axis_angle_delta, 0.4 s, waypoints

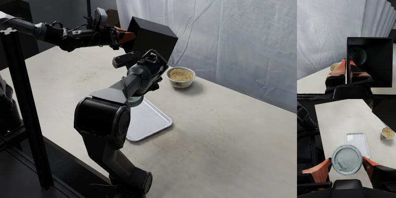R 200 -120 230, 22 59 -78, 95 -32 3, 91. L 380 32 319, 83 -56 -6, -56 -83 -1, 4. Camera -454 -725 834, 63 52 -57, 63 -78 -1

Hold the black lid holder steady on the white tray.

right gripper: 8.7
left position: -0.5 0.0 -1.5; rotation: 0.58 0.82 -0.01 6.9; gripper: 0.0
